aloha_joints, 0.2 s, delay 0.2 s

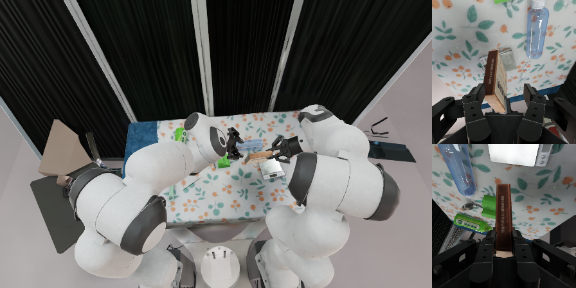R joints -66 -2 40 -145 52 111 -26, 402 -269 189, 9 76 -65, -97 -8 -24, 17. L joints -25 0 -14 -137 -59 152 -113, 420 -136 233, 8 -58 -81, 97 -13 19, 55. Camera -101 -4 1174, 51 -2 -86, -9 -100 -2
[-0.436, -0.007, -0.241, -2.394, -1.025, 2.650, -1.978, 0.64, -1.156, -0.042, 0.705, -2.533, 0.913, 1.938, -0.462, 0.20]

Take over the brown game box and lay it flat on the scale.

[-0.365, 0.052, -0.171, -2.272, -0.683, 2.430, -1.837, 0.64, -1.192, 0.194, 0.662, -2.416, 0.820, 1.924, -0.827, 0.00]
